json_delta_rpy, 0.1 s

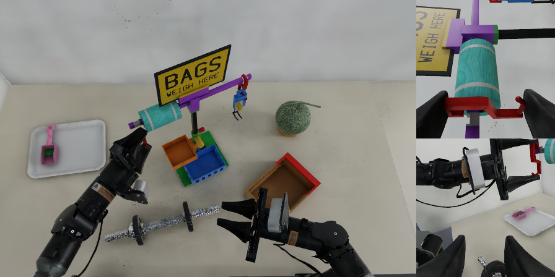R 148 -49 348, 28 96 -8, 92 -29 -26, 35. L 315 136 371, 84 -54 -6, -4 4 -100, 67. Camera -2 -7 1046, 43 -1 -90, -2 -100 0

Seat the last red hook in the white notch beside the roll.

{"right": {"grip": 0.34}, "left": {"position": {"x": 2.2, "y": 1.0, "z": -0.4}, "grip": 0.26}}
